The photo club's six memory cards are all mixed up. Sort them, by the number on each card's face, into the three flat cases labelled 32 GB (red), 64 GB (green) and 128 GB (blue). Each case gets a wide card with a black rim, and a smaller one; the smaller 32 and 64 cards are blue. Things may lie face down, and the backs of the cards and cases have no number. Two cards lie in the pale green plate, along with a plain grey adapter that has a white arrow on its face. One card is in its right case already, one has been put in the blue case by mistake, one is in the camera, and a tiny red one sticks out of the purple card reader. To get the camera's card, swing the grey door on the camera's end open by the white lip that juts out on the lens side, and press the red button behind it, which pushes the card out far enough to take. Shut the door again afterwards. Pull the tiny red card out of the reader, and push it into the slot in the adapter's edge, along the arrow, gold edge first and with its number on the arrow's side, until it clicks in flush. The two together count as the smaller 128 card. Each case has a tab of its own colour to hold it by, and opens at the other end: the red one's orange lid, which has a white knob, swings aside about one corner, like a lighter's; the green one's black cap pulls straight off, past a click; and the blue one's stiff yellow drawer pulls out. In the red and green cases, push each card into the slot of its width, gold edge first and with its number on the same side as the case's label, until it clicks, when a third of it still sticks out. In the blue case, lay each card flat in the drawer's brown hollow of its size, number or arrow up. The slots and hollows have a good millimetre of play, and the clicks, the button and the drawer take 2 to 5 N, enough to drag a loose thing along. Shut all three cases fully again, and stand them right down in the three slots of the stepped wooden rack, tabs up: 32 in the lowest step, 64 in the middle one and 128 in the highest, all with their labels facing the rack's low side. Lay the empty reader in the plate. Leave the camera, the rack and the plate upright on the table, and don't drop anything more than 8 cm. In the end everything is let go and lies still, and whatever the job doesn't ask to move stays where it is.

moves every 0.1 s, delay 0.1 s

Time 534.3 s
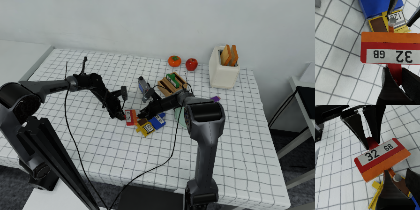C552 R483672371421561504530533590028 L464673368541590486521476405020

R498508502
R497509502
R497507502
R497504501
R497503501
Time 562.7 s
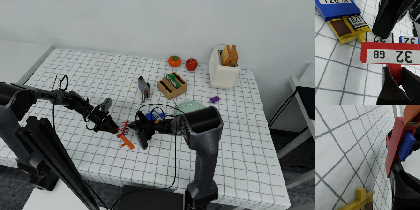C552 R471674356414541529472413540004 L459675351574560471496460408020

R489503501
R490502499 L502499500
R491501499 L503498499
R491501498 L503498499
R492501498 L503498499
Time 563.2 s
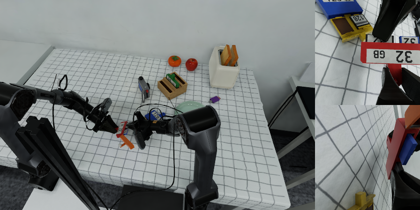C552 R471674357414542531472413540004 L458676352574561472497461408020

R492501498 L503498498
R499499498 L502498498
R506497499 L502498499
R505497499 L502498499
R502498498500498501516 L501498499
R500499498500499501516
R500500499499500501512 L498501501
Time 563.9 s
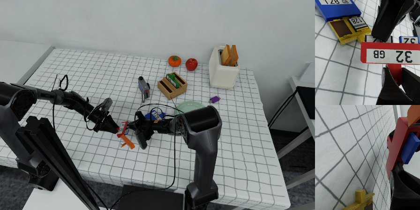C552 R472674356414541529472413539019 L459675351575559471496460408020

L498502502
L498502502
L498502502
R505499500 L498502501
R509498500 L499501501
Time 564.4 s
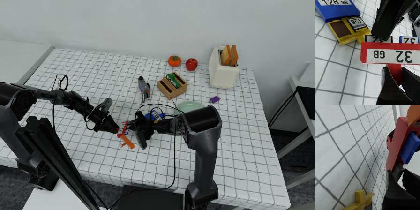C552 R472673357413540530473412540019 L459675351575559471496460408020

R512498500
R511497499
R509497499
R508497499
R508497499
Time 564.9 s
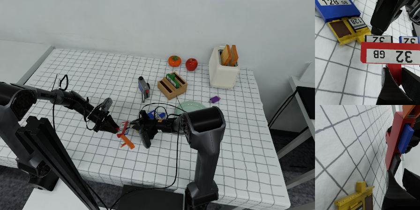C552 R476673357413541529473413540019 L459675351575560471496460408020

R508498499
R506498499
R503499499
hold
hold
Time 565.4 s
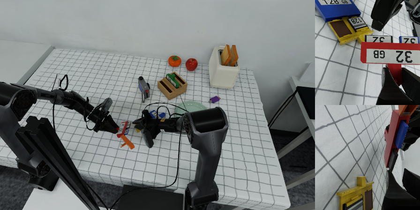C552 R478672357413540529473413540019 L459675352575560471496460408020

hold
R508490505
R516481511
R516477514502500500511
R512477515503500500511
R505477518506504500506
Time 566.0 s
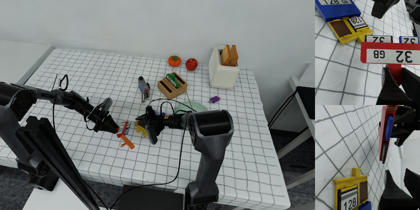C552 R483667360413540529473413540029 L459675352575560471496460408020

R502476521507507500500
R501472528509512500500 L503502506506495503490
R501468535509516500500 L506504513511491506490
R500473529507514501500 L506504513510491506490
R502471530505516502500 L507503511508490505490
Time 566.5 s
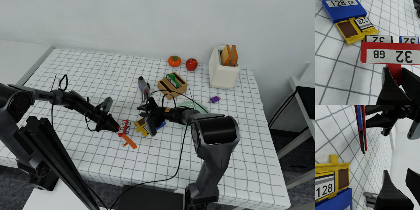C552 R484656370419536546479409534030 L460676356572567483504471404020

R503469531505518503500 L507503510508490505490
R503472529504517502500 L506502508506492504490
R504470529502519504500 L504501505504494502490
R506468529501521505500 L502501501501496501490
R508467527498524507500
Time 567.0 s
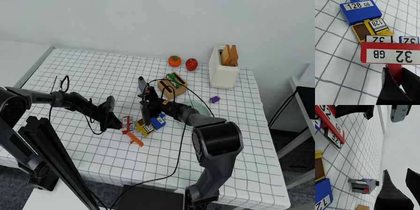C552 R485647379430532563489407535030 L462676359570571493512479403020

R509468524495525508500 L501500498
R509474518492523509500 L501500498
R508480513489522510500 L501500498
R506487505486520511500
R503491500484518511500
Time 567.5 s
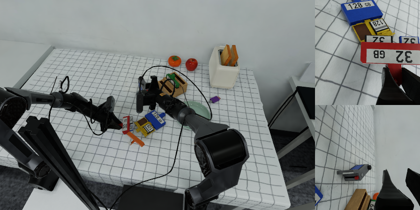C552 R489638386449534579511411545030 L462677358570571494513479403020

R500497494482516511500
R497500489481514511500
R494505483479512511500
R491507479478510511500
R488510474477508510500
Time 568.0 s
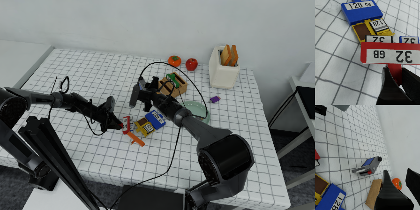C552 R488641380459550576534431564030 L462677358570571494514478403020

R486511470477506510500
R483512465477504509500
R481513462476502509500
R480512460476501508500
R480512458477500508500
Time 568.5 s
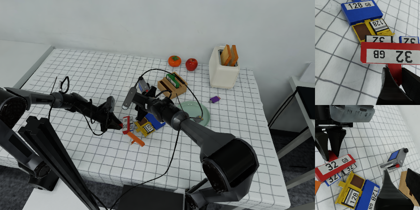C552 R483647367458566562545457578030 L462677358570571494514478403020

R484507468484499505500
R484506467484498505500
R484508463482497505500
R485507466483497504500
R486508462483496503500
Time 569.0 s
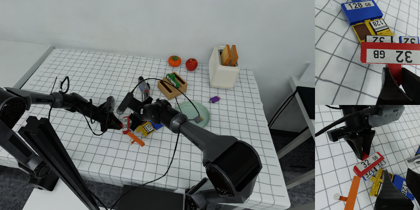C552 R478651354453576544548480586030 L462677358570571494514478403020

R486509459482496503500
R487508462484496503500
R490511464485496502500
R493512468486496501500
R494511471488496501500
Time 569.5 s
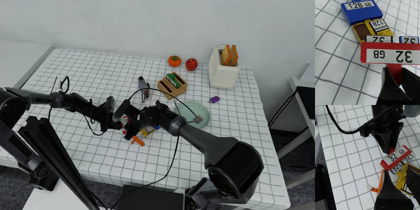C552 R475655341449582526545500589030 L462677358570571494514478403020

R495510474490497500500
R495507479492497500500
R496507484494497500500
R497507487495497500500
R497509488496497500500
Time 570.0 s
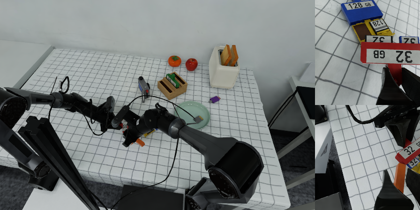C552 R474658336449584520545507589030 L462677358570571494514478403020

R497510490497497500500
R497510491497497500500
R496508493498498500500
R496506494
R496505495
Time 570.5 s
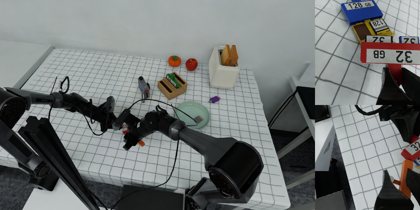C552 R474660334448584518544508590030 L462677358570571494514478403020

R496504496
R497504496
R497503496
R497503496
R497502497
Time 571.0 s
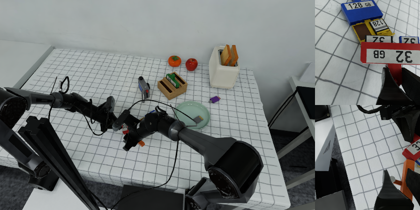C552 R474661333448584517544509590030 L462677358570571494514478403020

R498502498
hold
hold
hold
hold
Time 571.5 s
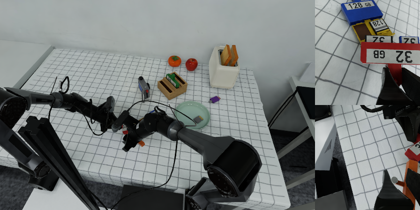C552 R473661333448584516543509590030 L462677358570571494514478403020

R501502500502508499493
R502504500504515497493
R504506502505522496500
R505504504507525497500
R504502505508525498500
R504501505508524499500
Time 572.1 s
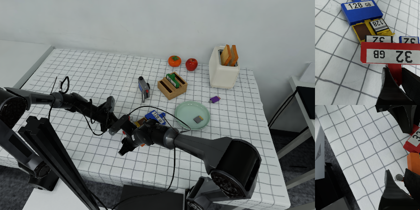C552 R474665332461586532564501577023 L462677358570571494514478403020

R503499506507517500500
R503500505504511500500
R504501503502505499500
R504502502501502498500
R503501502
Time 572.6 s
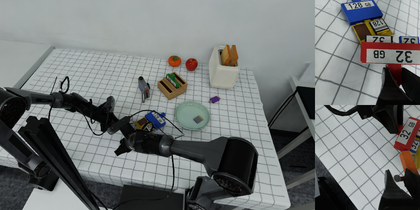C552 R474665333466584542575498566023 L462677358570571494514478403020

R503501502
R502501501
hold
hold
hold
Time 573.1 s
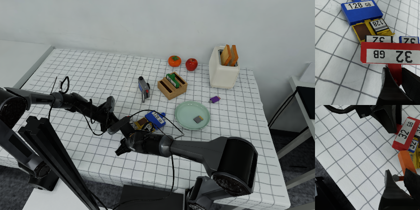C552 R475665333467584543575496566023 L462677358570571494514478403020

hold
R500502500
R500504500
R499505500
R498505500
R496505501
R496505501
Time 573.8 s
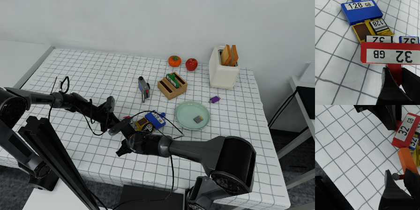C552 R476667333469585543576495565023 L462677358570571494514478403020

R496503501
R496501500
R497500500
R497500500
R498500501
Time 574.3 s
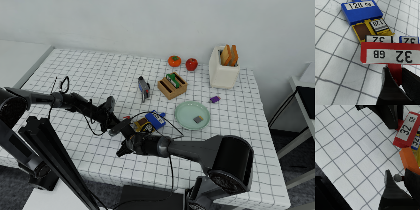C552 R476668334468585543576495565023 L462677358570571494514478403020

R499499501
R499499501500499501477
R499499500500499501477
R499499500500499501489
R499499500500500501489
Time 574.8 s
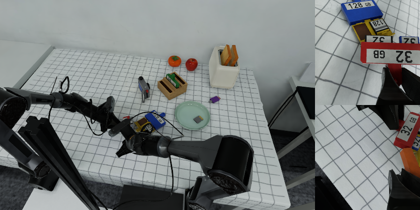C552 R475668333468584543575495566011 L462677358570571494514479403020

R499499500500500501489
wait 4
R509498504499495502490
R518497508498490503490
R523497512497486503490
R523497513497486503490
R515498510498490503490 L501499498
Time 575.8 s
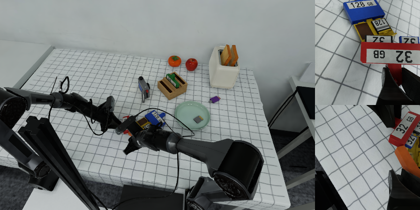C552 R481668337460584536566500575011 L462677359570572495516478404020

R513499512497489503490 L501499498
R514500516497488503490 L501499498
R513500521496484503490 L501499498
R508501522495483503490
R503502523495482503490
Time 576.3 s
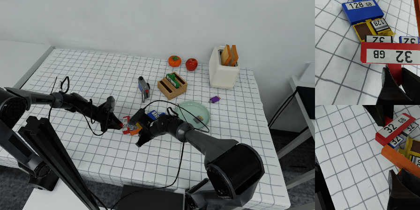C552 R487668344451584525552505585011 L462677358570571495514479403020

R499503524496482503490
R494504524496482504490
R491505524496482504490
R487505523496482504490
R485505520496483503490
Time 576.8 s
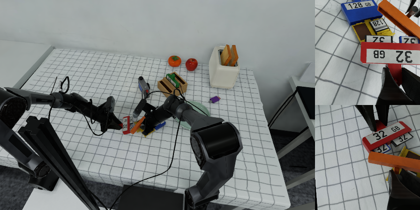C552 R486670355444582509532511594011 L462677358570571494514479403020

R489503513497488502490
R489502509498490502490
R490502508498491502490
R492501506498492501490
R492501505498493501490
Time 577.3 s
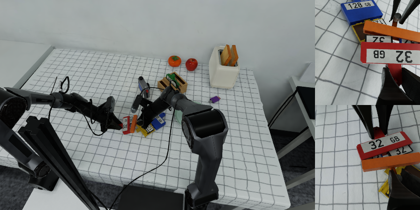C552 R482672360441581499518515597011 L462677358570571494514478403020

R492500505499494501490
R491501504499494501490
R491501504499493501490
R490501504499493501490
R491501504499494501490
